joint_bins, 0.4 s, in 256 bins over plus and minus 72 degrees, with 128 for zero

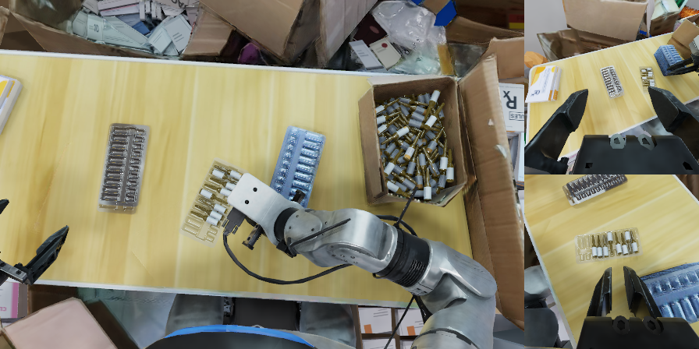R joints -37 -32 51 -28 61 61 -21, 213 21 63, 31 55 -78, 86 -51 -1, 14. L joints 35 44 73 -44 -42 64 -60, 166 281 207, 75 -32 -58, -37 -93 4, 82. Camera 113 -3 753, 22 1 -98, 4 -100 0

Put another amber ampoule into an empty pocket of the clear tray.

148 113 79 117 164 135 97 44 128 128 128 128 128 128 128 255
